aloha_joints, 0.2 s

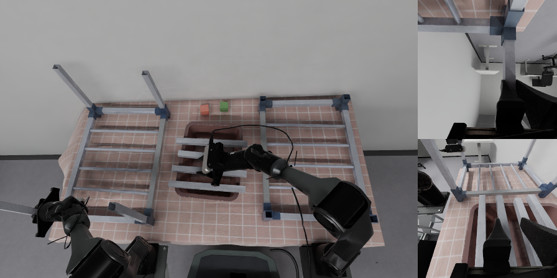R joints 40 108 -67 79 34 -106, 277 99 142, 10 81 -58, 99 -11 2, 44. L joints 54 73 -31 92 29 67, 122 619 180, 6 87 -50, -100 7 -1, 20. Camera 5 -2 941, 42 9 -90, 0 -100 -9
[0.941, 1.267, -0.549, 1.610, 0.510, 1.164, 0.20, 0.705, 1.877, -1.162, 1.372, 0.586, -1.842, 0.44]

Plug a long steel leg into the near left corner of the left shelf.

[0.940, 1.269, -0.551, 1.590, 0.506, 1.188, 0.00, 0.705, 1.877, -1.162, 1.372, 0.586, -1.842, 0.44]
